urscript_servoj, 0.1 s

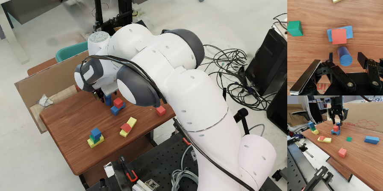R joints 17 40 -12 -107 12 145 -11, 624 56 57, -2 -1 -100, -14 99 0, 62. Camera -125 345 1146, 50 -31 -81, -53 -85 0
servoj([0.2951, 0.6988, -0.2123, -1.8736, 0.2162, 2.5393, -0.1842])
rq_move(75)

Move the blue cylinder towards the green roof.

servoj([0.2928, 0.7125, -0.2088, -1.8654, 0.2215, 2.5644, -0.1872])
rq_move(191)
